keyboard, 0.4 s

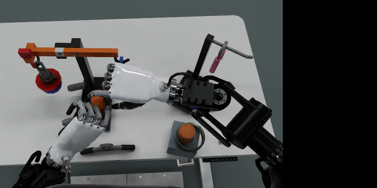R -92 585 264, -72 63 -31, -67 -74 5, 65, tips -69 101 190, -73 184 203, -73 119 151, -92 124 140, -112 128 130. L -104 597 271, 39 25 88, 73 -67 -13, 38, tips 49 109 185, 52 183 195, 53 127 144, 74 131 135, 95 135 126. Camera 894, 0 90 44, 100 0 0

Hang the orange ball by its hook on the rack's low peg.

R> a6 f7 w2 x3 L> x38
